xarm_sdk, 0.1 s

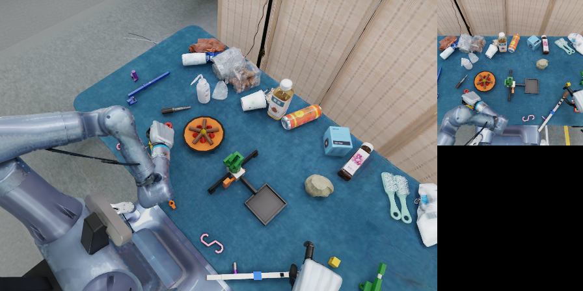R 357 -329 170, 40 52 -75, 76 26 59, 57, tips -10 89 127, -22 135 145, -24 79 88, -41 80 79, -57 82 66. L 313 242 26, -18 24 -95, 80 60 0, 89, tips 4 81 139, 18 155 150, 19 78 80, 37 82 73, 54 83 64. Camera 181 -221 850, 32 34 -89, 73 -68 0
right.set_servo_cartesian([357.0, -328.8, 169.5, 141.9, -17.0, 121.8])
right.set_gripper_position(501)
right.move_thumb(-10.3, 89.1, 127.1)
right.move_index(-21.9, 135.5, 145.3)
right.move_middle(-23.6, 78.7, 88.1)
right.move_ring(-41.3, 80.4, 79.5)
right.move_little(-56.7, 82.5, 65.6)
left.set_servo_cartesian([313.4, 241.7, 26.4, 179.9, -17.5, 126.8])
left.set_gripper_position(784)
left.move_thumb(4.4, 80.8, 139.4)
left.move_index(17.6, 155.0, 149.8)
left.move_middle(18.9, 77.8, 80.2)
left.move_ring(36.8, 81.5, 73.4)
left.move_little(54.2, 82.6, 64.4)

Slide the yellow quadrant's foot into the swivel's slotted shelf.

right.set_servo_cartesian([357.0, -328.7, 169.5, 141.9, -16.9, 121.8])
right.set_gripper_position(474)
right.move_thumb(-10.4, 88.9, 127.4)
right.move_index(-21.9, 135.7, 145.3)
right.move_ring(-41.2, 80.4, 79.4)
left.set_servo_cartesian([312.5, 243.4, 19.3, 179.9, -17.5, 126.4])
left.set_gripper_position(782)
left.move_thumb(4.4, 81.0, 139.3)
left.move_index(17.6, 154.7, 149.8)
